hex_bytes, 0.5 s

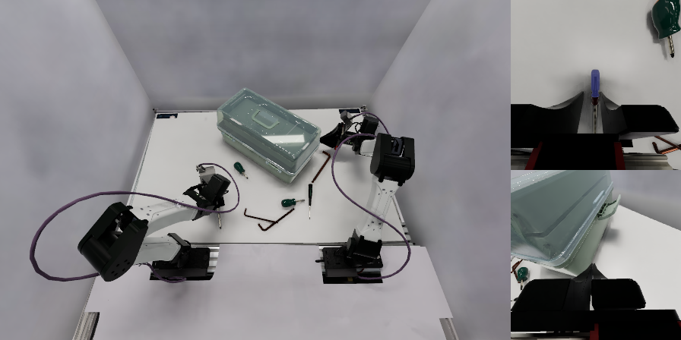R 276 773 611, -95 4 31, 31 28 91, 0. L -186 827 348, -13 77 62, 98 0 21, 33. Camera 854, -2 86 51, 100 2 0

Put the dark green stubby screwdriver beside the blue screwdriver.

800800800800800800FFF9E195471C8698556BB61B
